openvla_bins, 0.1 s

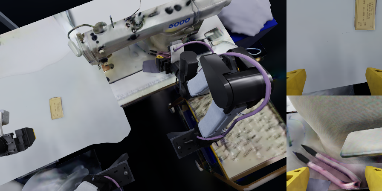R 106 -179 746, -35 -66 66, 93 -32 17, 69. L -415 138 552, -6 -6 100, 97 -24 4, 73. Camera 704, 0 -22 -98

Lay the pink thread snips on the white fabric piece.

128 128 128 128 128 128 185 128 128 128 128 128 128 200
